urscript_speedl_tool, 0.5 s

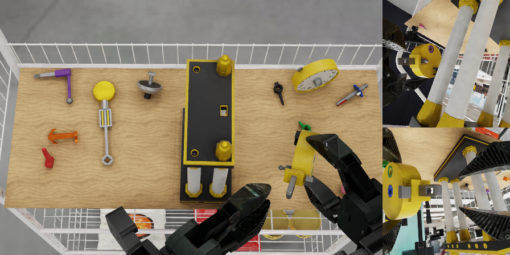R 176 905 301, -53 35 77, -4 -92 39, 82. L 109 873 219, 76 19 62, -6 -93 36, 36. Camera 1025, 0 94 35, 100 0 0

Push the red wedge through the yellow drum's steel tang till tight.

speedl(in_tool([0.009, 0.007, 0.013, 0.20, 0.07, 0.19]), a=5) # right
rq_move(145) # right
speedl(in_tool([0.039, 0.006, -0.058, 0.03, 0.04, -0.29]), a=5) # left
rq_move(157) # left
